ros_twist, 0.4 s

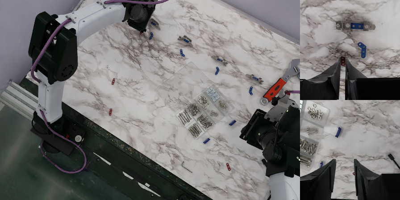R 330 -273 124, 46 5 -89, 10 -100 0, 30. L 502 245 40, 44 1 -90, 1 -100 0, 8. Camera 149 -12 770, 15 10 -98, 52 -85 -1

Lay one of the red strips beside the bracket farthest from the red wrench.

right_twist: {linear: {x: 0.000, y: 0.000, z: 0.000}, angular: {x: 0.00, y: 0.00, z: 0.00}}
right_gripper: {position: 0.030}
left_twist: {linear: {x: 0.000, y: 0.000, z: -0.009}, angular: {x: 0.00, y: 0.00, z: 0.01}}
left_gripper: {position: 0.000}
